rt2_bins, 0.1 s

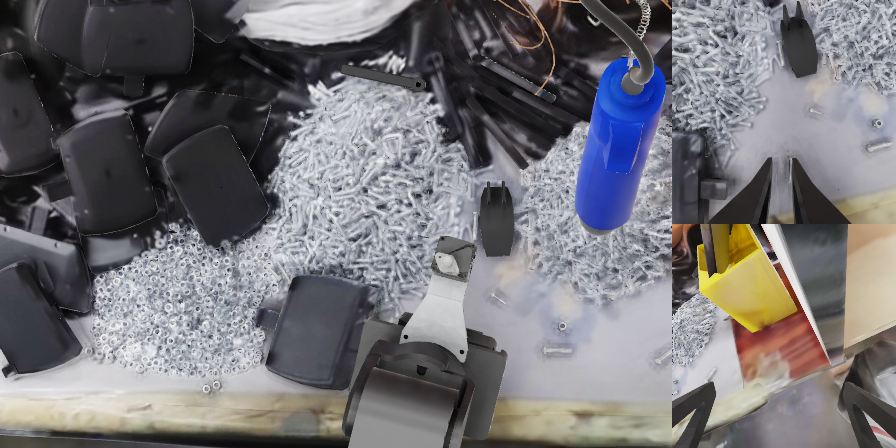R 441 -238 65, 77 0 -63, -33 -86 -39, 99. L 526 49 27, 48 -12 -87, -26 -97 -1, 15. Camera 306 11 1139, 27 11 -96, 3 -99 -10

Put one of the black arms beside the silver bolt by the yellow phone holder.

0 128 128 128 128 128 128 2 138 127 132 123 129 136 215
